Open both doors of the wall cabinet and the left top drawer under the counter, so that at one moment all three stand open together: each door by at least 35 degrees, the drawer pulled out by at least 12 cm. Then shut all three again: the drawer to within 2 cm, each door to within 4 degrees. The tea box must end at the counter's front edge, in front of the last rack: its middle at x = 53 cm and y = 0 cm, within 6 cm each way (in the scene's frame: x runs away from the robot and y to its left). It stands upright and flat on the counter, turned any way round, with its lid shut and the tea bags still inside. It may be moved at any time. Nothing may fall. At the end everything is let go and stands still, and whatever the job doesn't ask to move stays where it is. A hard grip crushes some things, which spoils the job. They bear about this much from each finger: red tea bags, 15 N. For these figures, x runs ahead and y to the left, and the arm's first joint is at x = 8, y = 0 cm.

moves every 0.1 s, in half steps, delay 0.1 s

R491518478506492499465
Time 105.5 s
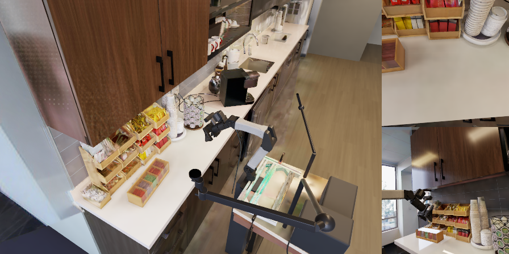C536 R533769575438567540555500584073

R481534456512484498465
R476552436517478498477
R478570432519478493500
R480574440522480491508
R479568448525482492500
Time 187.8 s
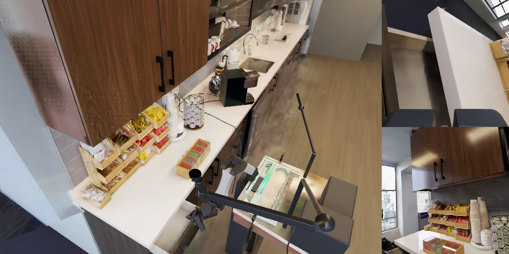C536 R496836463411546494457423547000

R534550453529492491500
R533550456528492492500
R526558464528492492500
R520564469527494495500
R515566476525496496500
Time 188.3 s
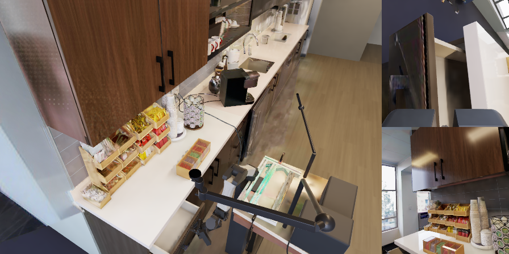C536 R502847449414550490450421535000

R511546492521498496500
R504538503517500498500
R493530508512502501500
R488532506510504502500
R489530510510504502500
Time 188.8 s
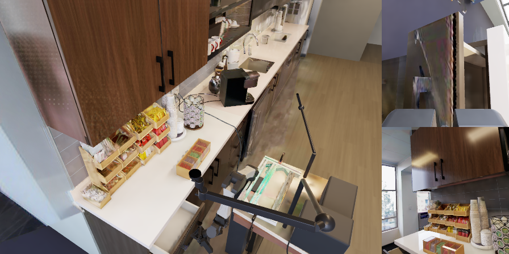C536 R503858446416553491447420528000

R488522511508504503500
R487514509506504503500
R485510506505504504500
R484510504503504505500
R485510506503504505500
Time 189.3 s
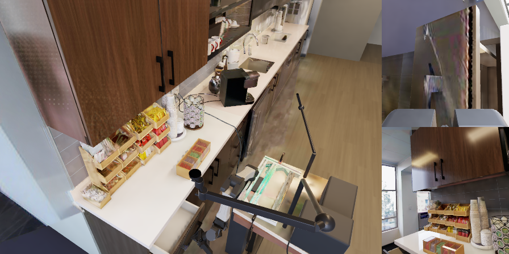C536 R503863446417555492445420526000

R485508506503504505500
R487502505503504505500
R487496505503504505500
R487492505501504506500
R487492505501504506500
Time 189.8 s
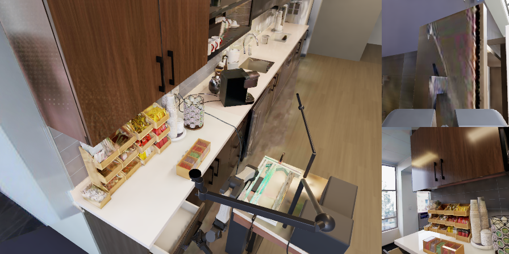C536 R503866446417555492445420525000

R488492506503504505500
R488494506503504505500
R490494507502504504500
R493496508
R495498507
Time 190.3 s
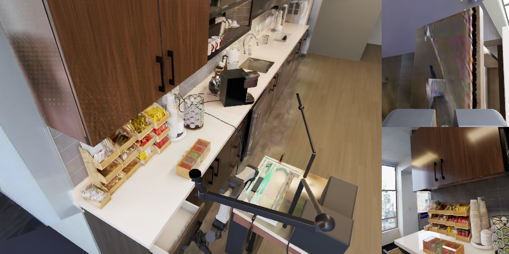C536 R502865446416553492447419526000

R497498506
hold
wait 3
R493500504
R484500508
R475500513
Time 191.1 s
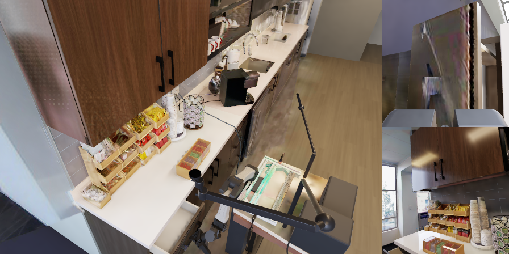C536 R501865447415553494448419526000

R471500513
R469502510
R471504506
R457504513
R442504523
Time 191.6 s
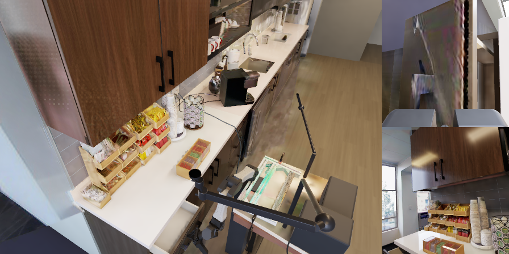C536 R497865450415553495448418525000

R423502538
R406500549
R398498555
R396500556
R419500544
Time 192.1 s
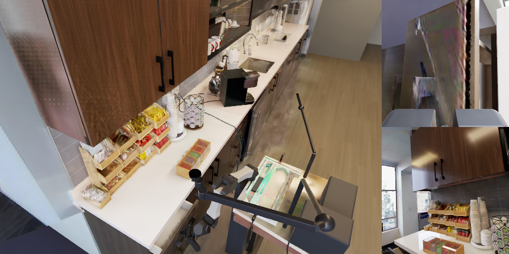C536 R485865456416553495447419526000

R434500537
R447502528
R454504520
R459504517
R467504515
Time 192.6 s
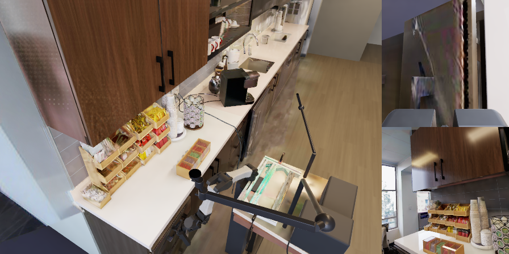C536 R473865463415552495449418527000

R471504513
R474504511
R476504510
R476504510
R476504510
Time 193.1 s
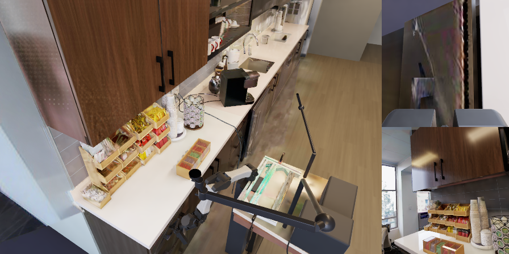C536 R469865465414552495449418527000

R474504511
R479504511
R484504508
R489504506
R493504504
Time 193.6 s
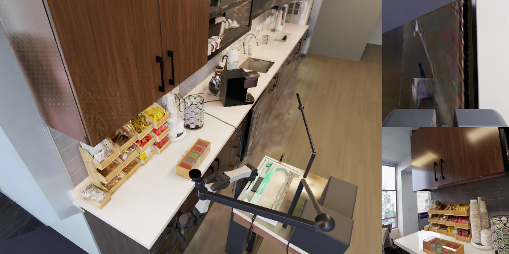C536 R466865466415552495449418527000

R493504504
R495504503
R496504505
R497504504
R497502504
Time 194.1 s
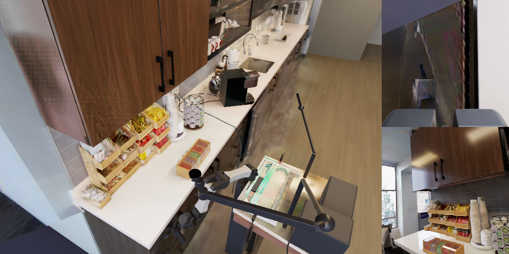C536 R465865466415553493448419526000

R498502505
R498502505
R538480507
R575456510
R603438512500502500540
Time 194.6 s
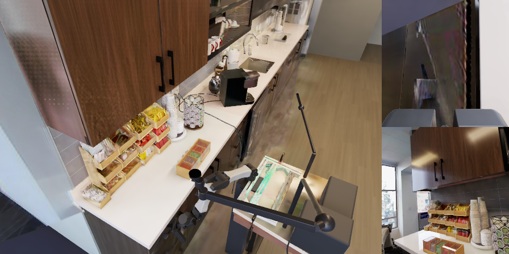C536 R468866468417555493446420525000

R598404489495502507540
R549394465487502518533
R527418452487500518512
R508442460488502515500
R510460477490504512500
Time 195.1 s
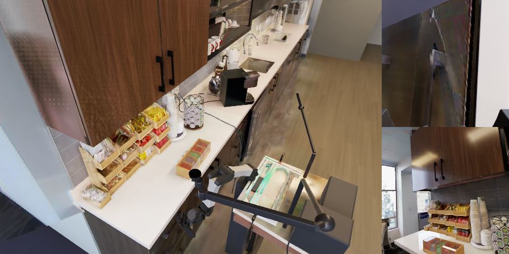C536 R480860472418557495443421523041

R512462480492504511500
R511462478492502511500
R509464477493500508500
R502468478493500508500
R497476486496500505500
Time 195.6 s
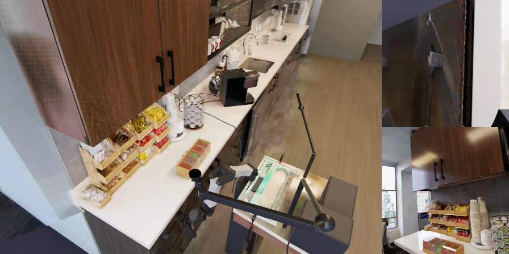C536 R482857470416555495446420525041

R499492498
R503508505
R504512507
R505512506
R505512506
R504512507
R503510505
R503510505
R503510505
R503510505
R504510503
R504508503
R504508503
R504508503
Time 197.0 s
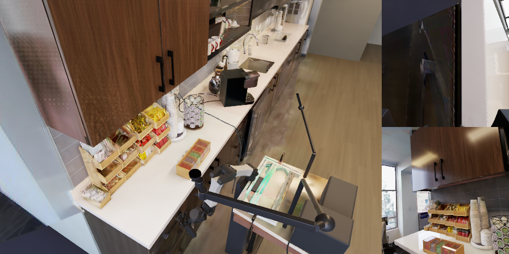C536 R481854468415552494448419527041

R503506501
R502506499
R502506499
R500504500
hold
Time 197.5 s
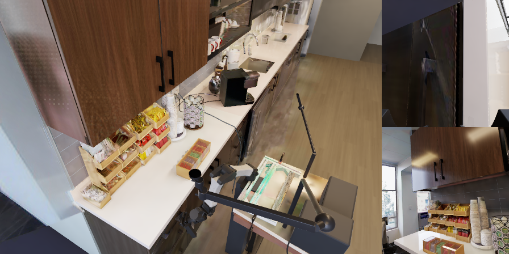C536 R482854469415553494448419526041

R500504500
R502504499
hold
hold
hold
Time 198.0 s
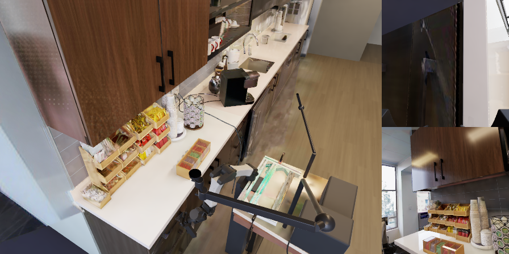C536 R482854469415553494448419526041

hold
hold
hold
hold
hold
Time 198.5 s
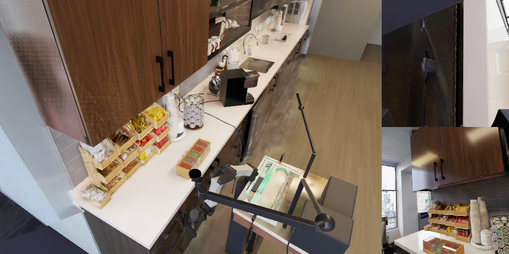C536 R482854469415553494448419526041

done
